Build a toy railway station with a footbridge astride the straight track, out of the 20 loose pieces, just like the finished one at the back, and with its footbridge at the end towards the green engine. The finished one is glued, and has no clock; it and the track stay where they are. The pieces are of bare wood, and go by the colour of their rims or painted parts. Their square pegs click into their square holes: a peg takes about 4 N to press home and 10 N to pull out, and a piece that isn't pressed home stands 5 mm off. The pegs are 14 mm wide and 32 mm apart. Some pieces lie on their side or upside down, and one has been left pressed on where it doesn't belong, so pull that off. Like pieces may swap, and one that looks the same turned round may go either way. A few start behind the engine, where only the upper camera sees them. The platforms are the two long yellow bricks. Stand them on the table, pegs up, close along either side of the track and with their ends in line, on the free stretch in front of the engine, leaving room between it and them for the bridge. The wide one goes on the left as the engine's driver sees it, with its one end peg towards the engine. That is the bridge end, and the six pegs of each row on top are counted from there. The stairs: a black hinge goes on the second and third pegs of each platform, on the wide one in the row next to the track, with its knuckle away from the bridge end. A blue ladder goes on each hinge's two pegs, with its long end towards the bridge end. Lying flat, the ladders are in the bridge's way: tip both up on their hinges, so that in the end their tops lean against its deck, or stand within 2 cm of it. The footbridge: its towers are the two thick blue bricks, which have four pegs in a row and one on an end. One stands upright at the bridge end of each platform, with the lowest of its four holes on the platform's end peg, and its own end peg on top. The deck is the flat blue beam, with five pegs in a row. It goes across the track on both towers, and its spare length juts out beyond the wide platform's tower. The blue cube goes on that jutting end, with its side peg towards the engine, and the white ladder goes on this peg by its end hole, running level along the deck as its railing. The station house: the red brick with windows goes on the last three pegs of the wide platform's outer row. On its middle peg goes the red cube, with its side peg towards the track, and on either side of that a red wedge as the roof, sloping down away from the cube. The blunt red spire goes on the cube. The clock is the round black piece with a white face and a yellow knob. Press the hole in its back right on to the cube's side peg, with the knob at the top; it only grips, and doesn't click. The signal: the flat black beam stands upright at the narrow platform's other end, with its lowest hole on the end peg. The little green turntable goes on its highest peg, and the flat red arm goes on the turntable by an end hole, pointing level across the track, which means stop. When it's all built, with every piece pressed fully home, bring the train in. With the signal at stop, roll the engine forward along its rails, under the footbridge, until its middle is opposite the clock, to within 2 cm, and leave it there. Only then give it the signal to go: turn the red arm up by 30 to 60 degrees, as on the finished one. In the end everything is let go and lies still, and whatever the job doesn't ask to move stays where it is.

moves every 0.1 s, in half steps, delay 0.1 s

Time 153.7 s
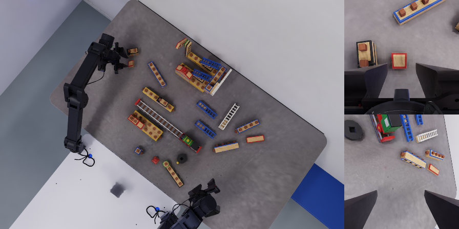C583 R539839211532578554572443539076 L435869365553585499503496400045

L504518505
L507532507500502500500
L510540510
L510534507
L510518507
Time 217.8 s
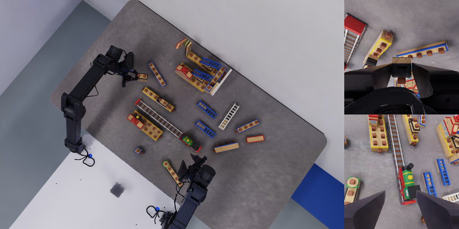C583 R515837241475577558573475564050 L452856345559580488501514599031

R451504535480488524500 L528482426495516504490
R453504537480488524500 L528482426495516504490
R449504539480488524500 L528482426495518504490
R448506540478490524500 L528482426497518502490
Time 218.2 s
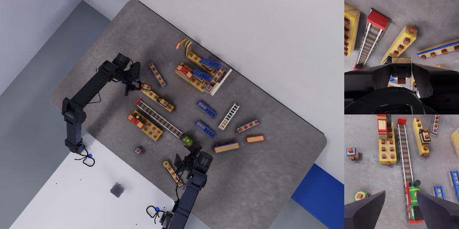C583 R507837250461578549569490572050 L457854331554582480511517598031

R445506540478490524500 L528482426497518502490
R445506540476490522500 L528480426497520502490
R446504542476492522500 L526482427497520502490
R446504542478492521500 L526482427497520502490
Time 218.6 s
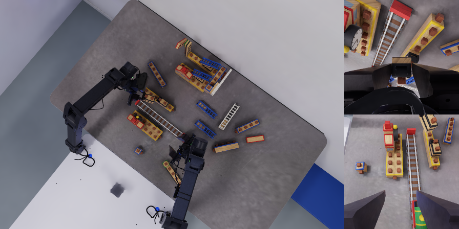C583 R498836260449578538564504577050 L462852317547584472522519596031

R452510532481494519500 L526480427498520501490
R456516525482496516500 L528480426498520501490
R459516522482498513500 L528480426500522500490
R465522516487498509500 L528480426500522500490
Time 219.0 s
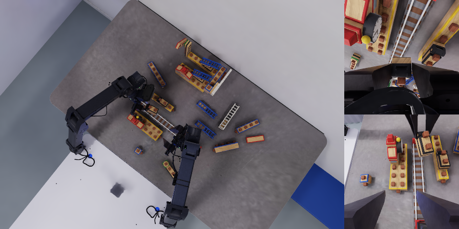C583 R490837268442576530560515579050 L467851303540585466534521592031

R470528507490500507500 L527478428500522500490
R478530504492502506500 L526478434500520500490
R487524499492502506500 L522482445500516500490
R492516496492502503500 L517486455499514498490
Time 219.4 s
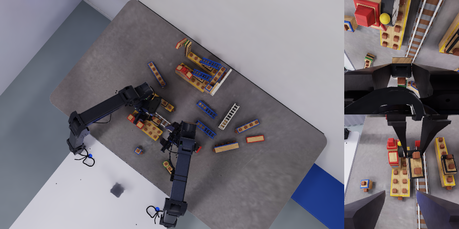C583 R485840271440575528559517579050 L472848290533586462546520587031

R495512494492500503500 L514490465499510498490
R496512491492500503500 L513490471499510498490
R497512490492500503500 L509492479499506498490
R497512492492500503500 L510492483499506498490
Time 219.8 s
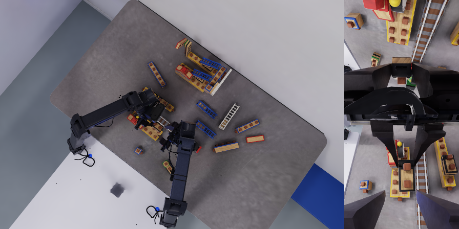C583 R485840271440575528559518579050 L474847283530587461551520584031

R497510492492500503500 L508492484
R498506494 L510492483496506498490
L508492484496506498490
L507492483498506497490
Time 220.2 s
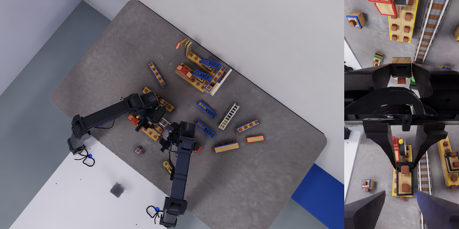C583 R485841270439575526559521578050 L475846281529587461553520582031

L507492483498504497490
L507492490
L505492496
L503492498
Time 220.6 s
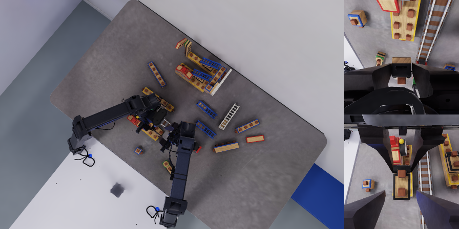C583 R485841270439575525559521578050 L476846279528587460555520581031

L503492498
L504492499
L503492498
L503492498
L503494498
L503494498
L503496500
hold
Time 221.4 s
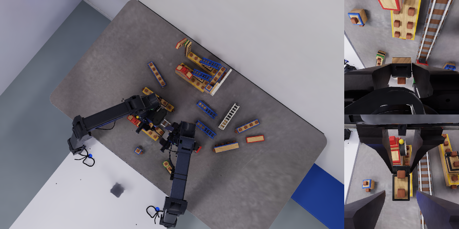C583 R485841270439575525559521578050 L476846278528587459555520581031

hold
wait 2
R492510503
R487518507
R483522507
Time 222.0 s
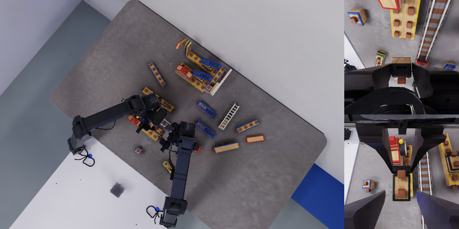C583 R484842270439575525559522578050 L477845279529587459555520581031

R487518507
R491516504
R491516504
R491516504500500500500
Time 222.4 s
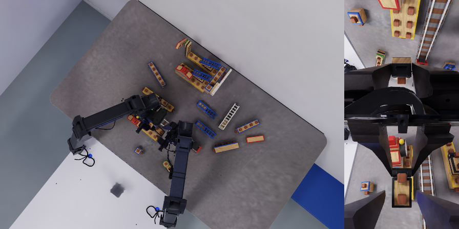C583 R482845271439575525559522578050 L477845279529587459555520581031

R491516504
R491516504
R492512503502500499460
R497506502502500499460
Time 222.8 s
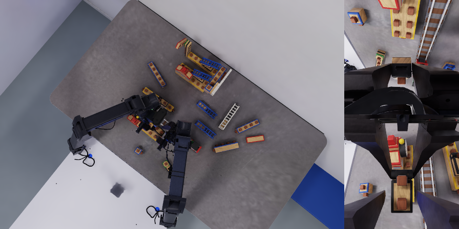C583 R480847272438575525559522578043 L477845279529587459555520581031

R500504500500500500465
R500502500500500500470
R500502500500500500470
R500502500500500500470
